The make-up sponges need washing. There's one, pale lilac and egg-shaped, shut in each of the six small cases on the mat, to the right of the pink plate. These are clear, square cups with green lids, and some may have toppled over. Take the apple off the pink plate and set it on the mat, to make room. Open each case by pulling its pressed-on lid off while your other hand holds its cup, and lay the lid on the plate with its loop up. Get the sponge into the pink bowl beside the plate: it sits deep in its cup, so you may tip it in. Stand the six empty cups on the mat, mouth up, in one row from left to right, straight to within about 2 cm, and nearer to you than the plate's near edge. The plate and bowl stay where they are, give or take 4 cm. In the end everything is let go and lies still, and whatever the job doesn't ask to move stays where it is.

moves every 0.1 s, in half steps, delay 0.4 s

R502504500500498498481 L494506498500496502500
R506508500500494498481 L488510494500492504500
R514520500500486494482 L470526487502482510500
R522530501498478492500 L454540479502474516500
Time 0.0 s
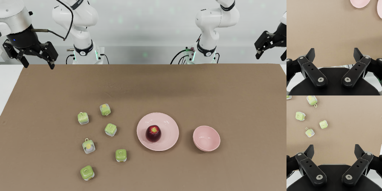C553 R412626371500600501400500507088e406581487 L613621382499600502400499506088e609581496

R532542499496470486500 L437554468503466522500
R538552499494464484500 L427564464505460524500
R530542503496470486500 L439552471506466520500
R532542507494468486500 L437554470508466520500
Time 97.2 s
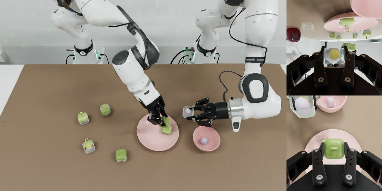C553 R526690355552582475471490405045e431598461 L552688364409540511487499401044e614600460

R517536470496500490490 L544514433502500502490
R517536478496498490490 L537514439502500500490
R514536484496498492490 L535514443
R512534486496498492490 L533512449502500500490
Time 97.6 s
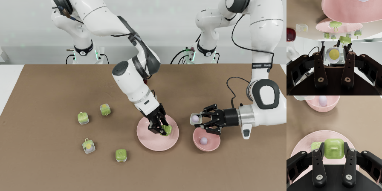C553 R527696348553580473470488405045e432604456 L558687355409540509490499401044e616604455

R510522488498498492490 L523514463
R510520490498498492490 L519514470
R508518490498498492490 L515514476
R508520492496498492490 L515514478
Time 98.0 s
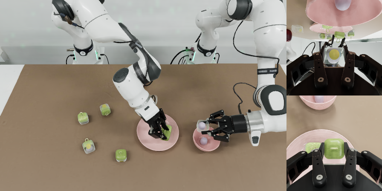C553 R528701346554579473470488405045e433607452 L564687347408540507492499400044e618609451

R508520492496500492490 L515514478
R508520494498500494490 L514514480
R508522494498500494490 L512514484458520505490
R508520494498498494490 L510514486416538508490
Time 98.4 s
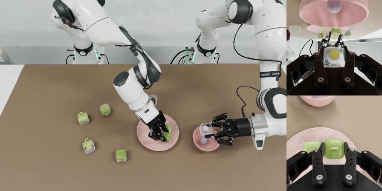C553 R528705345555579473470488405045e434609451 L566687344408539506493500400044e619612449

R508514494496498494490 L506514490420536508490
R510510494496498494490 L504514492404544510490
R510504494496500492490 L502514492386552509490
R508502494498500492490 L502514490372558511490
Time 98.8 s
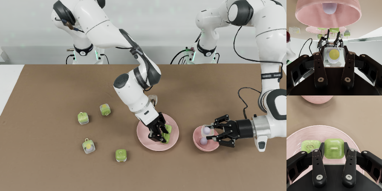C553 R528708345555579473470488405045e434611450 L567687342408540506489491401044e620614448

R508500494498498494490 L502514488400544510490
R506502494498498494490 L504514484394546509490
R506502494498498494490 L504514484380550511490
R506502494498498494490 L502514482368556511490
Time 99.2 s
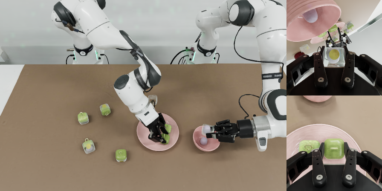C553 R528709345555579472470488405045e434611449 L568687343408540507470444422044e621614448

R506502494498498494490 L502514484396544509490
R506502494498498494490 L502514484392546509490
R504502494 L502514484380550511490
R504502496 L502514484368554513490
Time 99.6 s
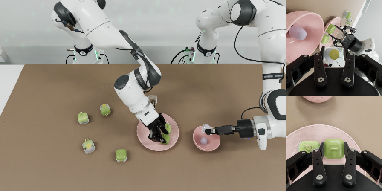C553 R529709345555579472470488405045e434612449 L568687343408539508460412473044e622614448

R504502498 L502514484398542512490
L502514484392544511490
R504498500500500498514 L502516486380550511490
R502498500500500500509 L500514486366556511490
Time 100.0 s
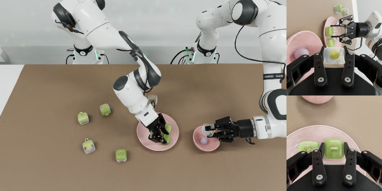C553 R529709344556578472471488405045e434612448 L568687343409540508465413535044e624614448

R502498500500500500509 L500514486396544509490
L502512486436526506490
L502512486468512505490
L502514486482506504490
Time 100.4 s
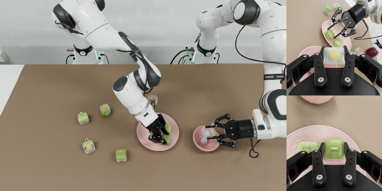C553 R529709344557578472471488405049e434613448 L568687343408540508484446583044e625615448

L500514486488504502490
L500514486490502502490
L500514486492502502490
L502514486492500502490
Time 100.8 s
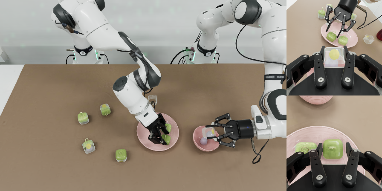C553 R529709344557577472470488405054e434613448 L568687343409540508498475597044e626615448

L502514486492500502490
L502514486492500502490
L502514488494502502490
L502512488494502504490
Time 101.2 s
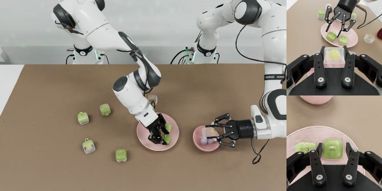C553 R529709344557577472470488405054e434613448 L568687343409540508498476597044e627615448

L500512490494502504490
L502510488
L502508488
L500506488
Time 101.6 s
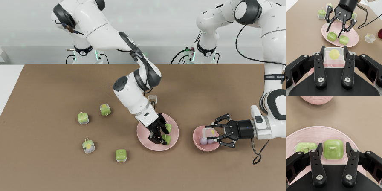C553 R529709344557577472471488405054e434613448 L568687342409540508498477597044e627615448

L500506488
L500506488
L500506488
L502506488
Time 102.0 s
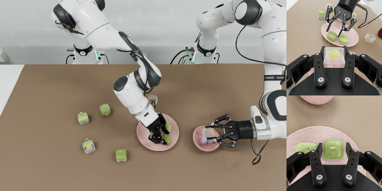C553 R529709344557577472471488405054e434613448 L568688342408539508499478597044e627616448

L502506490
L502506492
L500504494
L500502496
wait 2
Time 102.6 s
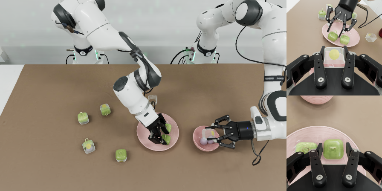C553 R529709344557578472471488405054e434613448 L568688342408539507499479598044e627616448

R500496500 L500502496524490497490
R500494500 L500502498550478495490
R498486500 L500502498592460492490
R498478502 L500502496620448489490
R494468502 L500502496632444489490
R494472504 L498498496602456492490
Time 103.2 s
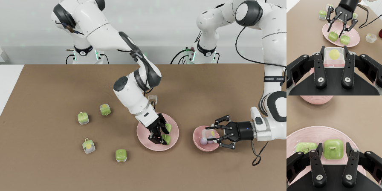C553 R529709344557577472471488405054e434613448 L568688341408539507497475597044e628617447

R488466506 L494494498608454493490
R482456506502498502500 L494490498618448495490
R476448503502496504500 L494488498632442493490
R476456505 L494486498602454496490
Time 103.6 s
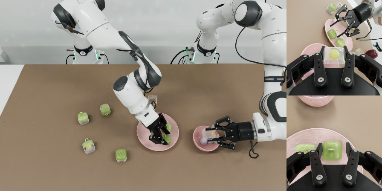C553 R530707343557577472471488405054e434612448 L569690341409540507475430567044e627617447

R468454503502496506514 L494484498608452497490
R460454501504494506514 L494484498618446495490
R448456497504492508513 L496484500620446495490
R438456493504488510500 L496484500610450495490
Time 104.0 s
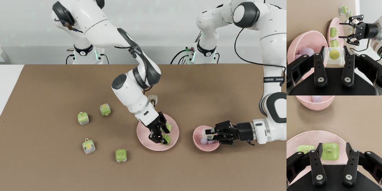C553 R529703343558577473472488405054e433611449 L569691341409541508460409511044e625617446

R428464490504486512500 L490484510578464498490
R422470488504484512500 L483484522550474501490
R420480488504482514500 L469486545538478503490
R422488486504482514500 L458490571538476503490
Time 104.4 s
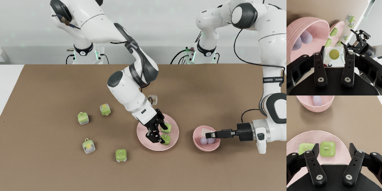C553 R525697342557578476475489404068e431608451 L569691341409541508460422452044e623617446

R438494491502486512500 L462490571532478501490
R440498491502486510500 L460488583532476497490
R442500491502486510500 L460486589534474497490
R442502489502486510500 L462486587534474497490
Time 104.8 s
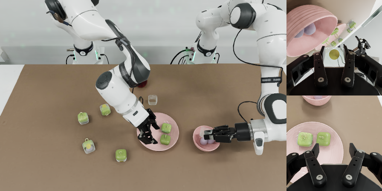C553 R516692339556581483482491402068e427606451 L566692343409540509466438429044e622616446

R438504485504486510500 L460490593536472497490
R436506482504484510500 L460492595536470497490
R442508481504486510500 L464492589534472497490
R443512477502486510500 L462494593536470497490
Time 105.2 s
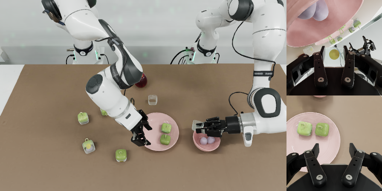C553 R509691338554583488489493401068e424606450 L559693352408539508471450418044e619609451

R443516475502486508500 L460492595536470497490
R447518477502486508500 L462492589534472499490
R447520475502488508500 L460492591534470499490
R447520475504488508500 L460492593536470499490
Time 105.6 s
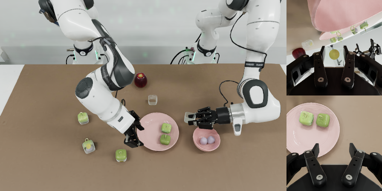C553 R501690337552585494496496400068e422607448 L552695363408539507478464409044e616601458

R453518477502490508500 L464492587534472499490
R456518479502490506500 L462498589532474499490
R458518479502492506500 L462504589528474499490
R460518483502492506500 L466506585524476499490
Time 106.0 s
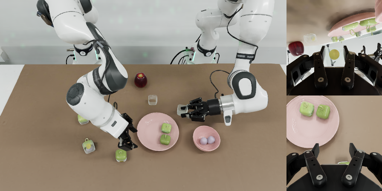C553 R494691335551586499502497400068e420609446 L545696374408539504486479403044e612596465

R462518483500494506500 L470512581518480498490
R468516485500494506500 L476512569512484498490
R472516487500496506500 L483510558508486498490
R474514489500496506500 L489506546506486500490
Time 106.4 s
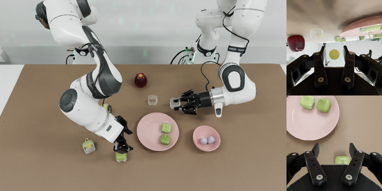C553 R490692333550587503507499400068e419612443 L538698385408539503494493400044e609591470

R476514489500496506500 L493502538504488500490
R476514489500498506500 L497500532502488500490
R476514489500498506500 L497498528500490500490
R476516491500498506500 L497496524498490500490
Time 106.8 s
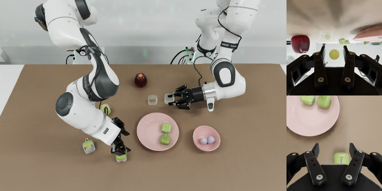C553 R487693332549587504509500400068e418614442 L533702395408539502497499400044e607590474

R478516491 L497496524498490500490
R478516491 L499496524498490498490
R478514491 L499496524498490498490
R478514491 L502492518498490498490
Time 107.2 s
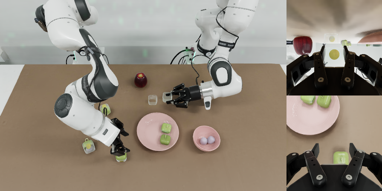C553 R487693332549587505510500400068e418615441 L531705398408539502498501400044e606589474

R478512491 L504488514500490500490
R484510494 L508486510500490500490
R492506496 L508486510500490500490
R498504498 L508486510500490500490
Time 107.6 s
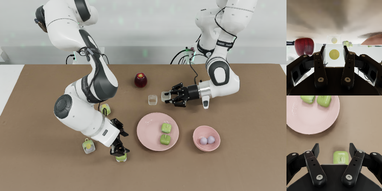C553 R486693331548587506510501401068e418615441 L530706400408539502498500400044e606589474

L508486510500490500490
L508486508500490500490
L508486508500490500490
L508486510498490498490
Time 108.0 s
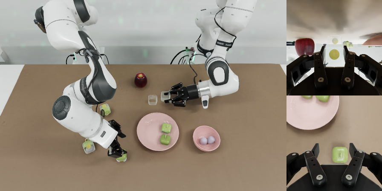C553 R484695331547588505510501401068e417616441 L530706401408539502498500400044e606589474

L508488506498492498490
L508488506498492498490
L506490506498494500490
L506490504498494500490
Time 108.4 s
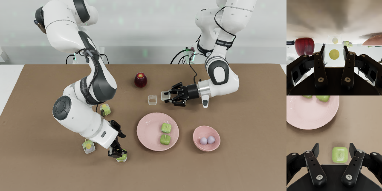C553 R484695331546588505511500401068e417616440 L530706401408539501499501400044e606589475

L506492504500494500490
L506490504500494500490
L506490504500494500490
L506490504500494500490
